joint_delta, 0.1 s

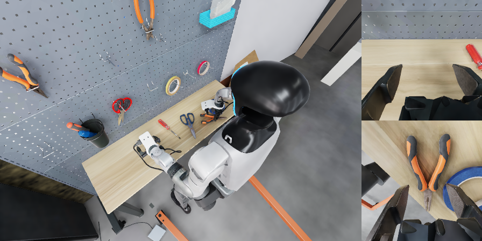R joints -47 -51 62 18 28 49 36, 248 -211 42, 2 11 -99, 82 -57 -4, 61. L joints -8 10 8 0 -5 29 -6, 325 204 85, 85 2 -53, 2 -100 0, 82. Camera -74 287 835, 44 -34 -83, -61 -79 0

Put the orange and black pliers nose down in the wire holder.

R509522512551483461503499
